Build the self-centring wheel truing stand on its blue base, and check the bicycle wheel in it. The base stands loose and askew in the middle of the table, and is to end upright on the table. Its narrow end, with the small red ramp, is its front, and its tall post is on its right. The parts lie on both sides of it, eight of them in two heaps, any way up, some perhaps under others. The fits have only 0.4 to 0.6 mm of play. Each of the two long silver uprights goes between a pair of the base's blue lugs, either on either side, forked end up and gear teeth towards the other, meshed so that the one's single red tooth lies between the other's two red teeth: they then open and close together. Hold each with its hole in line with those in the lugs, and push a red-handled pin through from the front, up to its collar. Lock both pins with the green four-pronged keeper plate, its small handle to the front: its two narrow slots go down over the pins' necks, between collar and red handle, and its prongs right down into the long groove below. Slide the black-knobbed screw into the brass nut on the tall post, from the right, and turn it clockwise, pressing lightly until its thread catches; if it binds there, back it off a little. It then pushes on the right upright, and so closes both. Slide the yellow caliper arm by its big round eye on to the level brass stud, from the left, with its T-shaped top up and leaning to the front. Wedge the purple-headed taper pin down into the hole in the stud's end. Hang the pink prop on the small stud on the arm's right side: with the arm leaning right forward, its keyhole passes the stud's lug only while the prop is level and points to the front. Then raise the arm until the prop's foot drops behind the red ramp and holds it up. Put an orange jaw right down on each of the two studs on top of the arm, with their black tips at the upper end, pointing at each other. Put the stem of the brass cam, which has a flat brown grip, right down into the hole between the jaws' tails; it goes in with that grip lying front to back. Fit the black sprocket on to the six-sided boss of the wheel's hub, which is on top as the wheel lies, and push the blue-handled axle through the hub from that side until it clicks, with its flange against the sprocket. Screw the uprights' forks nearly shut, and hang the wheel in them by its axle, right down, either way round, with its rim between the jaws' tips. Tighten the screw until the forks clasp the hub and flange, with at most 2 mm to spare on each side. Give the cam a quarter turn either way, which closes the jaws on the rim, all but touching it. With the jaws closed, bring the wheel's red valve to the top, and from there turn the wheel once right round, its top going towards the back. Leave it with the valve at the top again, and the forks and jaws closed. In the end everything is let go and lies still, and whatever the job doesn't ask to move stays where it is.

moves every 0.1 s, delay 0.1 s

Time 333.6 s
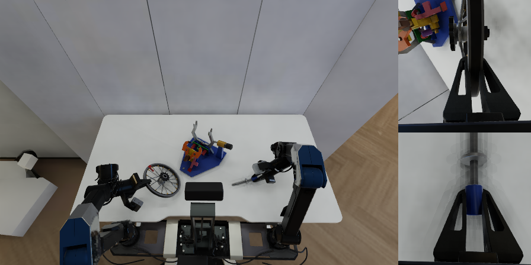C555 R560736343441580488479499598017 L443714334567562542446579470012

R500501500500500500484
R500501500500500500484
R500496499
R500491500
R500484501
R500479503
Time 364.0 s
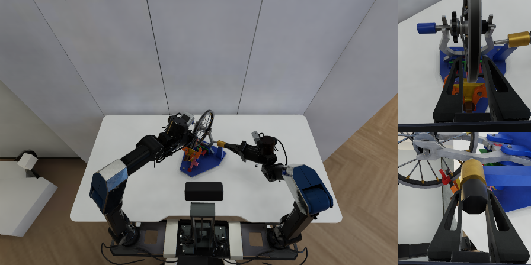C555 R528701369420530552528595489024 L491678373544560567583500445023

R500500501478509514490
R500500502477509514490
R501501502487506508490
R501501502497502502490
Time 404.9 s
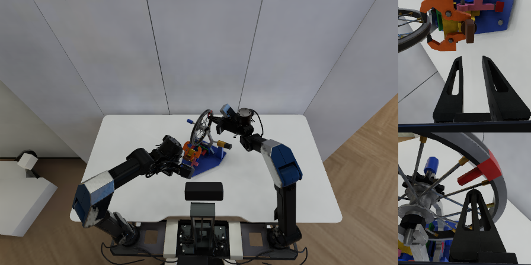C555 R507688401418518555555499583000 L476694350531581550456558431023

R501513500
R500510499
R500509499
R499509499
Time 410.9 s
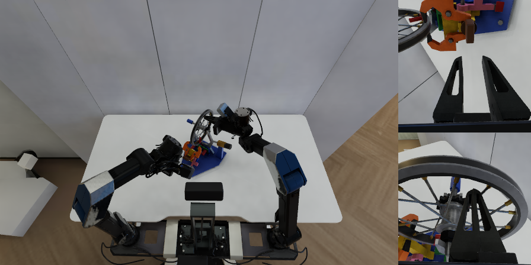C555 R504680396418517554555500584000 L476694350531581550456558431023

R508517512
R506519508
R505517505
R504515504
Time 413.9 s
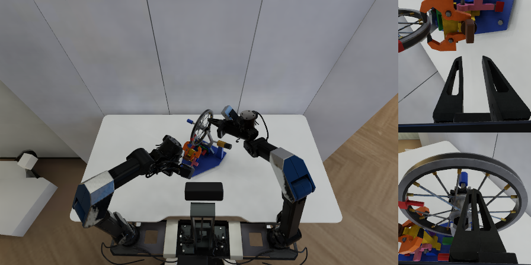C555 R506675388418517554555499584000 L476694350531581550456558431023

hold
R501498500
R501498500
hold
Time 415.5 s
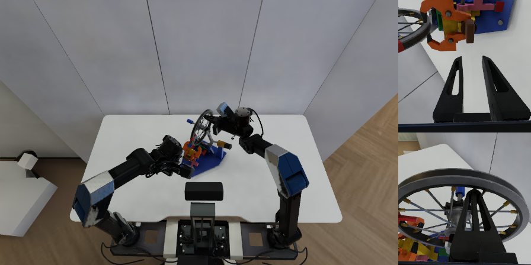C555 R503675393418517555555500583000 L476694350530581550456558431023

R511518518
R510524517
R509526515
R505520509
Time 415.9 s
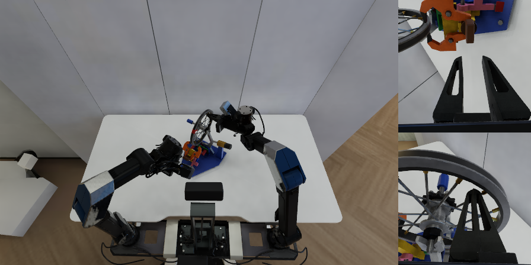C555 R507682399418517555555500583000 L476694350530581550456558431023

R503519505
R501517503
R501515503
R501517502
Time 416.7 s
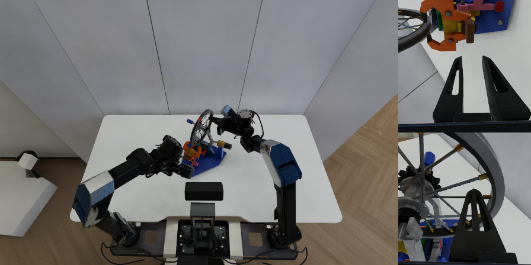C555 R508690401418517555556500583000 L476694350530581550456558431023

R499510499
R498510499
R497510499
R498509499
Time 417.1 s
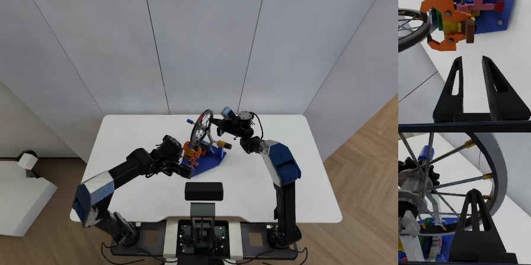C555 R508692401418517555556500583000 L476694350530581550456558431023

R498507499
R498505499
R498504499
R498504499
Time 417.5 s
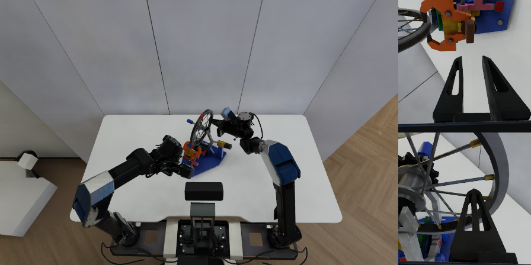C555 R508693401418517555556500583000 L476694350530581550456558431023

R498504499
R498504499
R499502499
hold
hold
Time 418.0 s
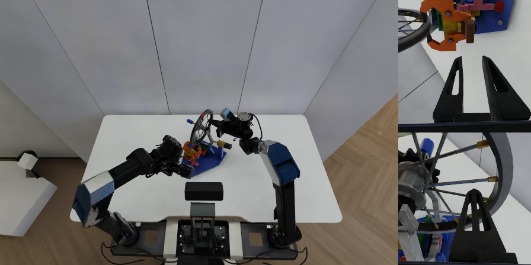C555 R508694401418517555555500583000 L476694350530581550456558431023

hold
R502496499
R505492499501499500500
R510491496
R515490493
R521490489
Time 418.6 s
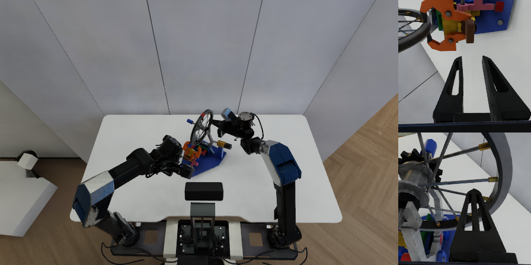C555 R510692399417518553554500584000 L476694350530581550456558431023

R523491487
R520492490
R517493492501501500530
R515495492500500500530
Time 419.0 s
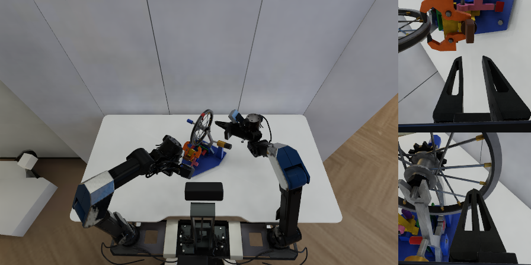C555 R517690395417518554554499584008 L476694350530581550456558431023

R513495493500500500522
R511495495
R509496495
R509497496
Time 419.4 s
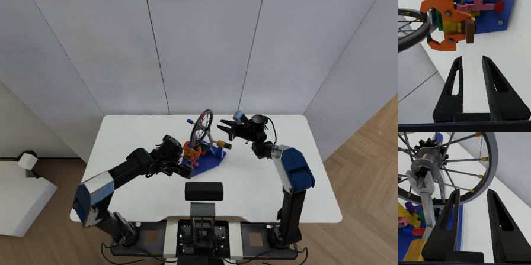C555 R520689393417518553554499584030 L476694350530581550456558431023

R509496496
R509496496
R508497496
R505498498
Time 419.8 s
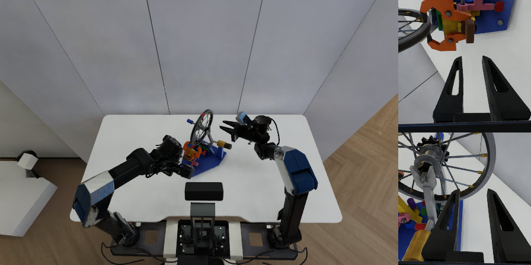C555 R523689391417518553554499584030 L476694350530581550456558431023

R503498499
R502498499
R502498500
R501498500
R501498500
R501498500
hold
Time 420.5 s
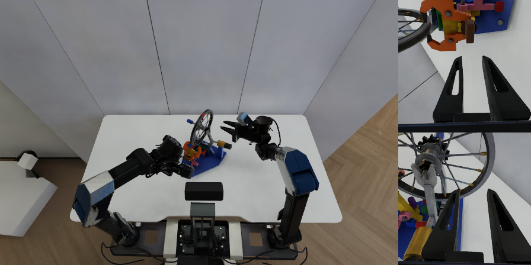C555 R523688391417518554554499584030 L476694350530581550456558431023

hold
hold
hold
hold
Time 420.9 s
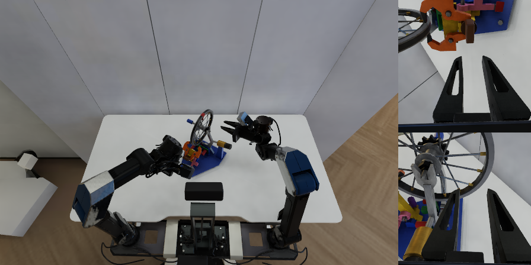C555 R523688391417518554554499584030 L476694350530581550456558431023

hold
hold
hold
hold
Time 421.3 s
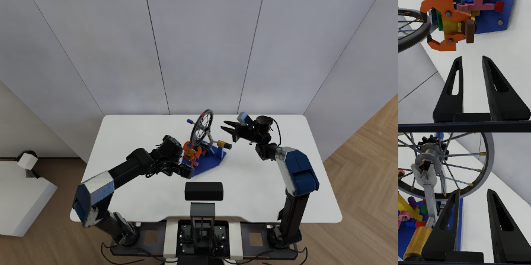C555 R523688391417518554554499584030 L476694350530581550456558431023

hold
hold
hold
hold
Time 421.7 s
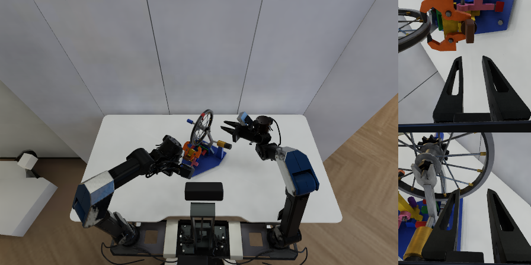C555 R523688391417518554554499584030 L476694350530581550456558431023

done
